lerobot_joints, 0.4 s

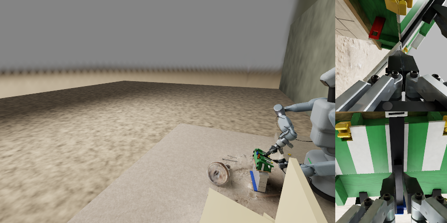R joints 8 77 -91 105 -62 -18 -72, 402 47 322, 57 9 -82, -15 99 0, 10. L joints 92 -68 -12 -92 -96 19 19, 330 41 285, 72 -65 -25, 27 -6 96, 0. Camera 602 1836 1219, 44 -86 -28, -89 -45 0
{"right_j1.pos": 8.5, "right_j2.pos": 76.9, "right_j3.pos": -90.6, "right_j4.pos": 105.3, "right_j5.pos": -61.9, "right_j6.pos": -18.4, "right_j7.pos": -72.0, "right_grip.pos": 10, "left_j1.pos": 92.0, "left_j2.pos": -68.2, "left_j3.pos": -12.1, "left_j4.pos": -91.6, "left_j5.pos": -96.2, "left_j6.pos": 19.0, "left_j7.pos": 19.0, "left_grip.pos": 0}

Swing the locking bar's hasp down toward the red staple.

{"right_j1.pos": 8.5, "right_j2.pos": 76.9, "right_j3.pos": -90.6, "right_j4.pos": 105.3, "right_j5.pos": -61.9, "right_j6.pos": -18.4, "right_j7.pos": -72.0, "right_grip.pos": 0, "left_j1.pos": 90.4, "left_j2.pos": -68.6, "left_j3.pos": -11.7, "left_j4.pos": -89.0, "left_j5.pos": -95.8, "left_j6.pos": 19.4, "left_j7.pos": 19.8, "left_grip.pos": 0}
